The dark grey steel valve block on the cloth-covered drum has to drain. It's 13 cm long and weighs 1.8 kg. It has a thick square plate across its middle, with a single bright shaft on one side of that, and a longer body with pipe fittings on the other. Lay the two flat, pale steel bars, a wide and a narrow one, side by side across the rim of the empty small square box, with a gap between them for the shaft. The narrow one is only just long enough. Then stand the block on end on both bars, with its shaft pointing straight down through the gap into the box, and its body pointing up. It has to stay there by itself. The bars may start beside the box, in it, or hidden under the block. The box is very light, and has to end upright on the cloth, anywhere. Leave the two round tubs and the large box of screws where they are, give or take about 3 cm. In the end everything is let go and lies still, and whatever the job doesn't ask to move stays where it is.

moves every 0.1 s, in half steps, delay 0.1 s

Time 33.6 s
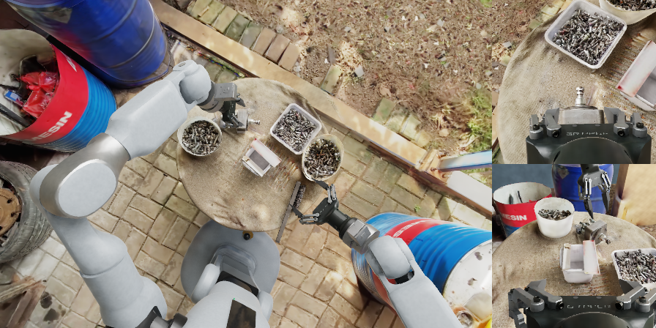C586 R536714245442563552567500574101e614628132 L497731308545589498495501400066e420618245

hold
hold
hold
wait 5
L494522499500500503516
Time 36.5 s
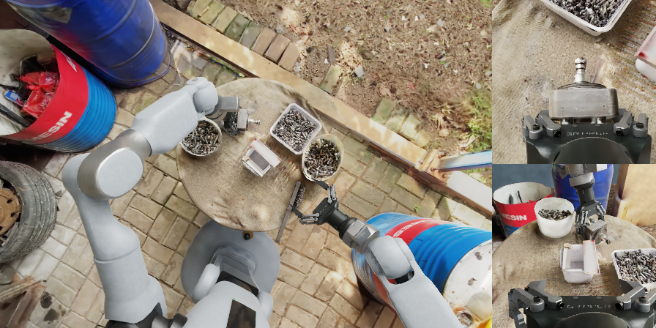C586 R536714245442563552567500574101e614628132 L494759307539592498494500400080e427630252

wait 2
L503496500
L503492500
L503490500
L503488500
L503484500
L504480502
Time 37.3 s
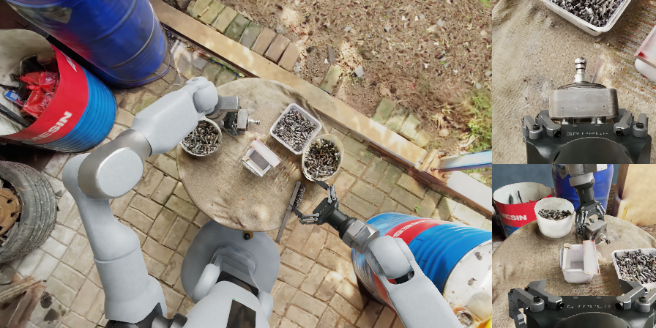C586 R536714245442563552567500574101e614628132 L493759307538592498494500400080e427630252

L505478504
L506476508
L507476510
L511478512
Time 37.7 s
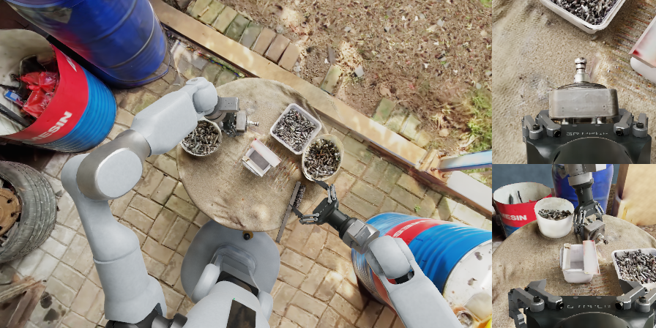C586 R536714245442563552567500574101e614628132 L492759305537593496494498400080e427629252

L512478513
L512478513
L512478513
L511480512
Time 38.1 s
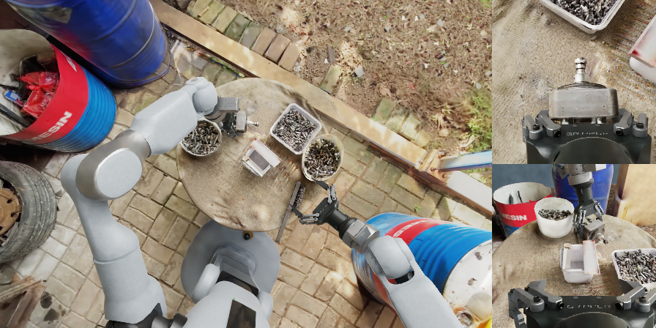C586 R536714245442563552567500574101e614628132 L493758306538593497494499400080e427629252

L509486509
L506492505
L502496503
hold
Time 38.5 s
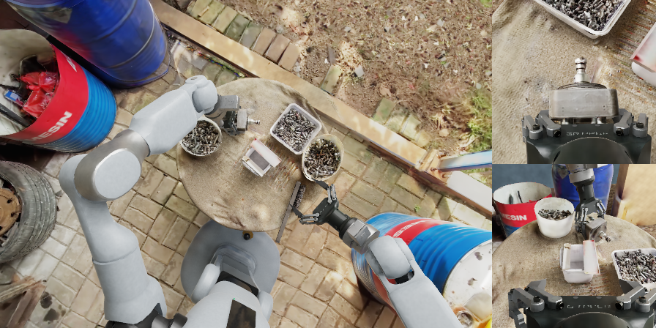C586 R536714245442563552567500574101e614628132 L494756307539592497494499400080e426628251

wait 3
L500492500
L500488500
L500480500
L498480497
